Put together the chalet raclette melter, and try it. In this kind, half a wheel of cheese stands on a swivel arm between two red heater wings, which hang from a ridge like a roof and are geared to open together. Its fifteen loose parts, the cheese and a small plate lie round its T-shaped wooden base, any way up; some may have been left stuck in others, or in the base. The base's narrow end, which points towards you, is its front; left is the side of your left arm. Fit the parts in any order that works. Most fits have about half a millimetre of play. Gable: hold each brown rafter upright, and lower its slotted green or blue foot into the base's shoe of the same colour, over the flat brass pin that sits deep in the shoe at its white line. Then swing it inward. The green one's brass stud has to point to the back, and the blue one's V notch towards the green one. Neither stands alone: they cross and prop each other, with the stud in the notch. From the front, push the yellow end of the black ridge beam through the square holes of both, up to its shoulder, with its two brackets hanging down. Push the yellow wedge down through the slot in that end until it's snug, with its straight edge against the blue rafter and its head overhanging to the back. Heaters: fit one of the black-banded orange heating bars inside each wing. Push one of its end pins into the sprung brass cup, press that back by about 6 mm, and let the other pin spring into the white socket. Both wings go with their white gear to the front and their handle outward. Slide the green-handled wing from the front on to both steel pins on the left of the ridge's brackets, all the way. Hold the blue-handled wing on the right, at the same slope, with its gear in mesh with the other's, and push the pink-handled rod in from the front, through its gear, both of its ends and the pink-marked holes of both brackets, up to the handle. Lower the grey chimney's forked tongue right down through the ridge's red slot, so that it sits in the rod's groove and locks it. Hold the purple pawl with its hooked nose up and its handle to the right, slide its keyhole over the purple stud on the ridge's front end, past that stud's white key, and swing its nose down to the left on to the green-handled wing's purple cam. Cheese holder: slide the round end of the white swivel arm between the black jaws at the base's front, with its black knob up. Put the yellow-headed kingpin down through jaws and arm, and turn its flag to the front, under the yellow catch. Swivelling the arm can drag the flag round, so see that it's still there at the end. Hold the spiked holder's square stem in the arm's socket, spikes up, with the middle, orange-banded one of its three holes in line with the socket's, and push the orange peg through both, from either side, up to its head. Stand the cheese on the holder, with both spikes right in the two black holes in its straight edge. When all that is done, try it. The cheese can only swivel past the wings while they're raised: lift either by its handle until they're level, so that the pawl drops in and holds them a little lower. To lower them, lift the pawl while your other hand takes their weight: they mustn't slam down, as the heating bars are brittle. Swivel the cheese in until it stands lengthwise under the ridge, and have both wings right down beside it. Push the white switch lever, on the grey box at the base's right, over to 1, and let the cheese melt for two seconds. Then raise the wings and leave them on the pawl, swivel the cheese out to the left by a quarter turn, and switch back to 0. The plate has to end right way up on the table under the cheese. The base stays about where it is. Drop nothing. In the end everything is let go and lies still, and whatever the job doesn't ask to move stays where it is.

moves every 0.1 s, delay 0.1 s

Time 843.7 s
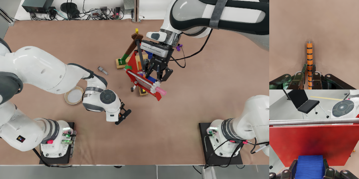C570 R511644309468566432429531563050e618566279 L462735295501600499430500428011e398575293

hold
hold
hold
hold
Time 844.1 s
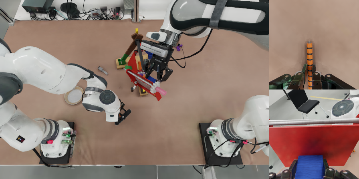C570 R511644309468566432429531563050e618566279 L462735295501600499430500429011e398575293

R500499505493501504490 L500487500
R500497511487501507490 L500474500
R500496516481501510490 L502460503501499501490
R499498522480501511490 L500450508503500502490
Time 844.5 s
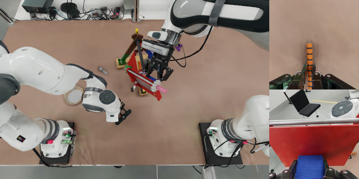C570 R511643309466560428429534562050e616567280 L464733294502600499431501428011e397574291

R497500521485500509490 L497455511504500502490
R494500518487500508490 L500458517509499501490
R492498515487499508490 L505462521512498501490
R493495514486499509490 L512463523513496501490
